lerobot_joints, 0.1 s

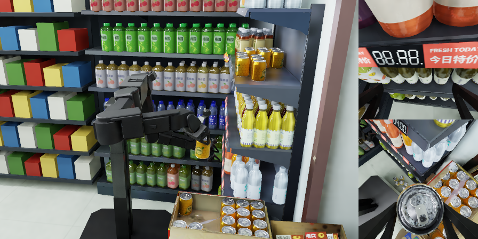R joints -98 91 95 -107 -94 25 58, 471 -387 -236, 44 40 -80, 65 -76 -2, 62. L joints 8 -8 -2 66 -2 1 -16, 616 276 -644, 86 9 -51, 0 -98 -18, 99. Torso joints 49. Base. Camera 408 -1656 324, -3 94 -34, 100 3 0
{"right_j1.pos": -98.4, "right_j2.pos": 91.4, "right_j3.pos": 94.9, "right_j4.pos": -106.9, "right_j5.pos": -93.7, "right_j6.pos": 25.1, "right_j7.pos": 57.8, "right_grip.pos": 62, "left_j1.pos": 8.4, "left_j2.pos": -8.0, "left_j3.pos": -1.8, "left_j4.pos": 66.1, "left_j5.pos": -1.7, "left_j6.pos": 1.2, "left_j7.pos": -15.6, "left_grip.pos": 99, "t1.pos": 49.2, "forward.pos": 0.0, "left.pos": 0.0, "turn_left.pos": 0.0}

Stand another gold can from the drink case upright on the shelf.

{"right_j1.pos": -102.6, "right_j2.pos": 91.2, "right_j3.pos": 90.1, "right_j4.pos": -110.2, "right_j5.pos": -99.1, "right_j6.pos": 17.5, "right_j7.pos": 66.0, "right_grip.pos": 21, "left_j1.pos": 8.4, "left_j2.pos": -8.0, "left_j3.pos": -1.8, "left_j4.pos": 66.1, "left_j5.pos": -1.7, "left_j6.pos": 1.2, "left_j7.pos": -15.6, "left_grip.pos": 99, "t1.pos": 49.2, "forward.pos": 0.0, "left.pos": 0.0, "turn_left.pos": 0.0}
